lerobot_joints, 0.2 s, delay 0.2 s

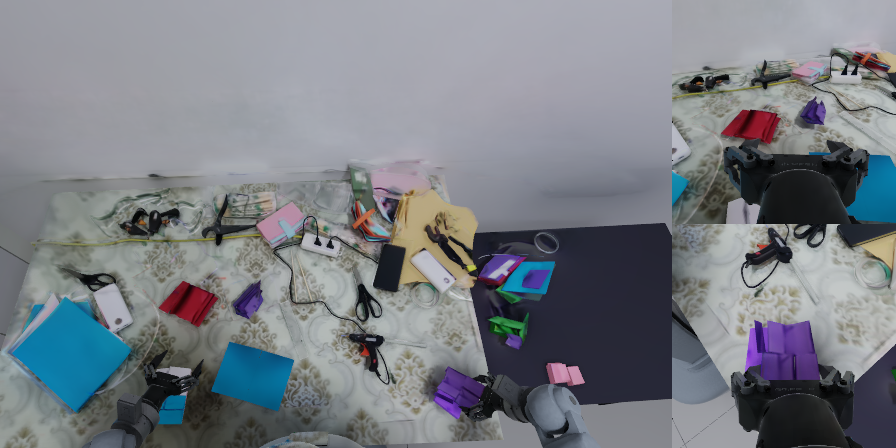R joints -147 35 84 120 15 -21 -54, 191 -416 125, 23 30 -93, 80 -60 0, 85. L joints 128 -71 -74 -135 -28 30 30, 305 344 212, 79 -22 -57, -27 -96 0, 102. Camera 79 -47 1321, 48 -2 -88, -4 -100 0
{"right_j1.pos": -147.2, "right_j2.pos": 34.9, "right_j3.pos": 83.7, "right_j4.pos": 119.9, "right_j5.pos": 14.9, "right_j6.pos": -21.4, "right_j7.pos": -54.4, "right_grip.pos": 84, "left_j1.pos": 128.4, "left_j2.pos": -70.9, "left_j3.pos": -73.8, "left_j4.pos": -135.2, "left_j5.pos": -28.2, "left_j6.pos": 29.9, "left_j7.pos": 30.5, "left_grip.pos": 100}

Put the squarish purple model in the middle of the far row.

{"right_j1.pos": -137.4, "right_j2.pos": 42.8, "right_j3.pos": 81.2, "right_j4.pos": 119.4, "right_j5.pos": 21.5, "right_j6.pos": -37.6, "right_j7.pos": -38.0, "right_grip.pos": 73, "left_j1.pos": 128.4, "left_j2.pos": -70.9, "left_j3.pos": -73.8, "left_j4.pos": -135.2, "left_j5.pos": -28.2, "left_j6.pos": 29.9, "left_j7.pos": 30.5, "left_grip.pos": 100}
